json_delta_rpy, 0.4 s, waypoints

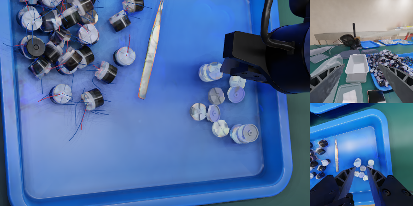R 252 -219 49, 0 5 -100, -17 -98 -5, 26. L 360 208 197, 96 -10 -26, -11 -99 -2, 83. Camera 157 207 726, 8 -43 -90, -3 -90 43

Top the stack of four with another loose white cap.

{"right": {"position": {"x": -26.5, "y": -19.5, "z": -4.5}, "rotation": {"roll": -0.9, "pitch": -12.2, "yaw": -25.0}, "grip": 0.30}}
